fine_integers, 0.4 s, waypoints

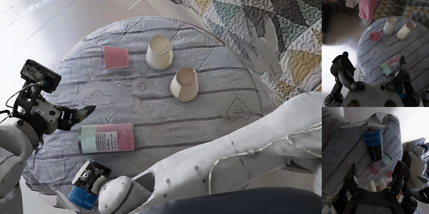R 247 160 120, 22 36 -91, 60 68 42, 106. L 448 202 195, 67 -46 -59, -56 -83 0, 121. Camera 192 28 1028, 24 -2 -97, -10 -99 0
24667,15976,11961,10292,27992,6434,10583,44765,20199,19545,24710,-7627,12513,12060

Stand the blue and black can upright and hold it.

23486,17856,10712,8338,28326,4762,10688,44762,20199,19544,24707,-7642,12513,12060
